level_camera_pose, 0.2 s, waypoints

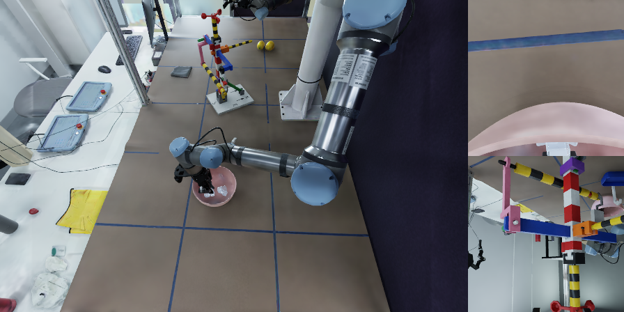R -37 537 1339, -50 22 -84, 86 -1 -51, 44. L -122 967 497, 30 95 -9, 9 7 99, 20. Camera 1016, -1 82 58, 100 2 0
R491634585450522416586499449044 L470742374530595491509507599020

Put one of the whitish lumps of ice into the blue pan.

R491634585450522416586499449045 L468732375530595491509507599000
